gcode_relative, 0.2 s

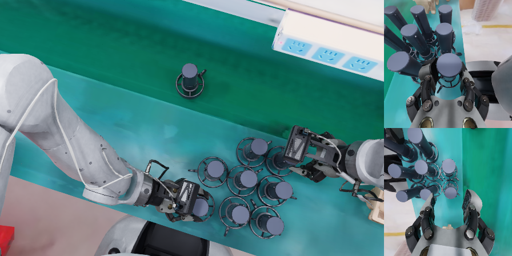R 393 -207 227, 4 50 -87, 100 -7 1, 68. L 209 -33 141, 2 -90 -43, -100 -2 0, 48. Camera 231 -3 942, 20 6 -98, 30 -95 0

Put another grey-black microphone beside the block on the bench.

T2 G91 G1 X5.8 Y-4.8 Z-2.5 A0.0 B0.0 C0.0 S25.9
